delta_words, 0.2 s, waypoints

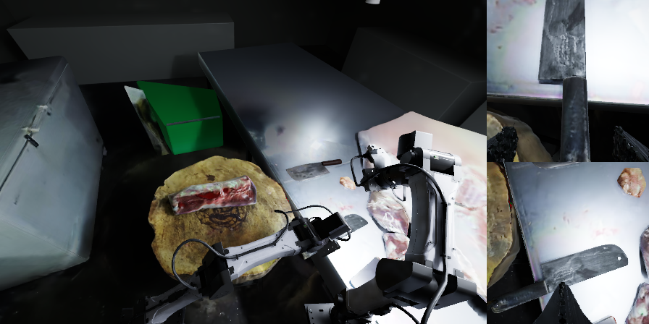R 411 527 395, -6 88 46, 99 1 12, 0. L 305 703 286, 52 78 34, 42 12 -90, 65. Camera 850, 1 74 68, 100 -2 0

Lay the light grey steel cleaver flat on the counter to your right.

done
